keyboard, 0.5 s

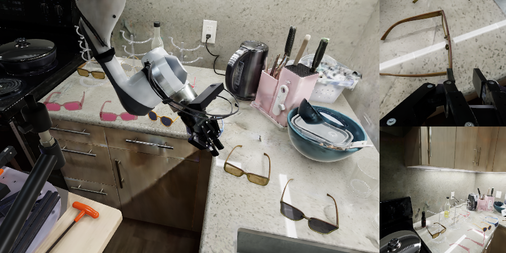R 112 523 545, 61 71 -35, -53 3 -85, 30. Camera 613, 3 63 78, 100 -5 0

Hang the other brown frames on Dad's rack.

> x1
